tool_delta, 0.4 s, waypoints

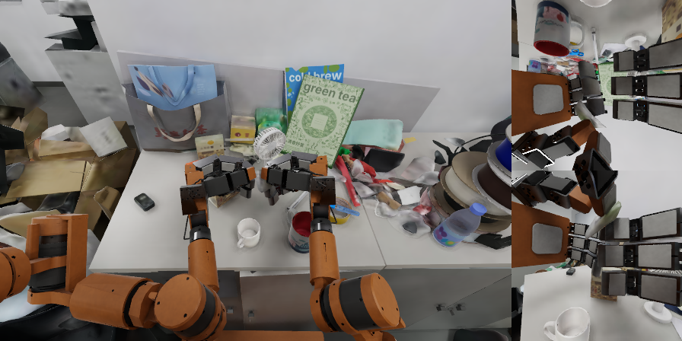R 23 416 394, -100 2 5, -5 -81 -59, 11, tips -134 -61 123, -116 -78 115, -87 -99 113, -67 -126 102. L -8 416 390, 99 -6 13, -4 76 64, 35, tips -134 61 127, -131 104 125, -106 129 125, -82 154 114. Base. Head 0 46. Camera 656, 1 72 69, 100 -1 0

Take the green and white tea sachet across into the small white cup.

R500500500500500500498t500500500i499499500m500500500r500500500 L500500504500501500499t500500500i499501500m500500500r500500500 B500500500 E500500
